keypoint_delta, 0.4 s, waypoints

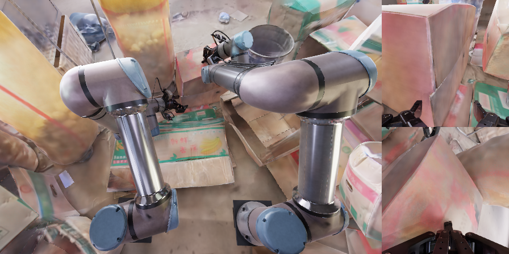R 65 663 743, -50 74 46, -54 -67 50, 0. L -64 824 567, 66 56 50, 60 -1 -80, 88. Camera 941, -2 90 43, 100 2 0

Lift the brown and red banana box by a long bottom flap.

R502502499498499502503505498 L510498496498501503503501496
